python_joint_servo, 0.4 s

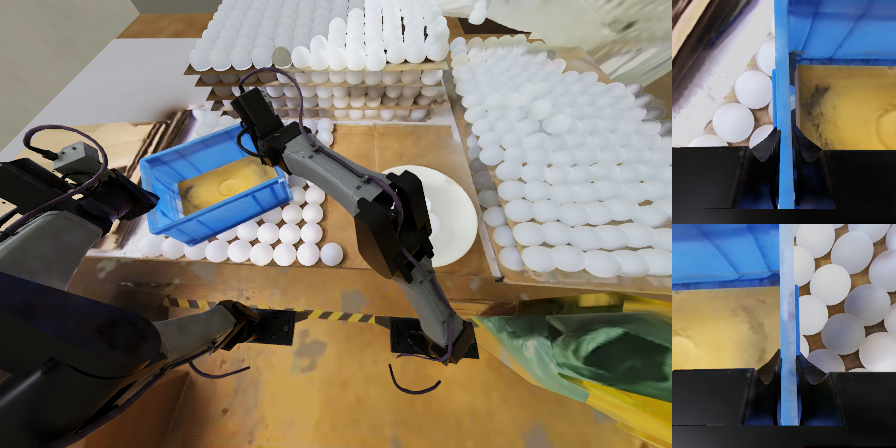R joints 47 139 128 -24 10 13, 459 232 142, 68 47 -56, 52 -85 -9, 10. L joints 52 82 53 -7 21 8, 289 510 155, 75 38 -54, 50 -86 8, 9. Camera 56 6 564, 40 4 -91, 6 -100 -2
right.servo_j([0.825, 2.422, 2.236, -0.413, 0.177, 0.234])
right.gripper.move(0.010)
left.servo_j([0.913, 1.426, 0.931, -0.116, 0.364, 0.145])
left.gripper.move(0.009)

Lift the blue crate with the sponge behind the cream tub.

right.servo_j([0.824, 2.485, 2.589, -0.671, 0.159, 0.264])
right.gripper.move(0.000)
left.servo_j([0.916, 1.376, 1.136, -0.361, 0.354, 0.126])
left.gripper.move(0.000)
